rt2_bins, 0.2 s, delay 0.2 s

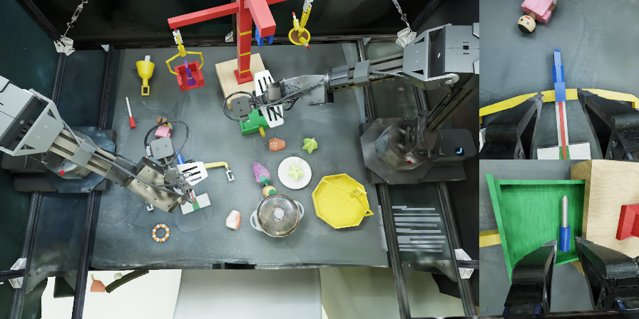R 156 -68 55, 32 27 -91, 88 26 39, 20. L -47 163 63, 55 13 -82, 31 -95 6, 39. Camera -257 -3 828, 29 0 -96, -2 -100 0

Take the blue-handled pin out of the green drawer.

0 128 127 127 128 128 128 173 128 128 128 128 128 128 98
